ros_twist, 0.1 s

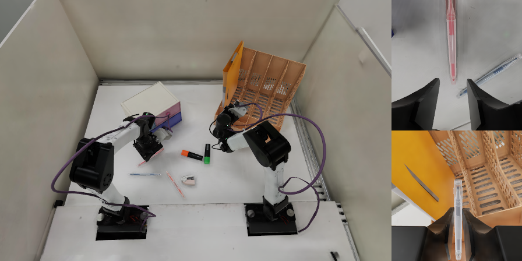R 470 -184 142, 86 -50 1, -47 -81 -35, 10. L 260 234 53, 6 -9 -99, -80 -60 0, 41. Camera -171 22 969, 52 -2 -85, -2 -100 1

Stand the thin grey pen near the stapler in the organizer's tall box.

right_twist: {linear: {x: -0.001, y: -0.004, z: -0.009}, angular: {x: 0.00, y: 0.00, z: 0.00}}
right_gripper: {position: 0.009}
left_twist: {linear: {x: 0.000, y: 0.000, z: 0.000}, angular: {x: 0.00, y: 0.00, z: 0.00}}
left_gripper: {position: 0.042}
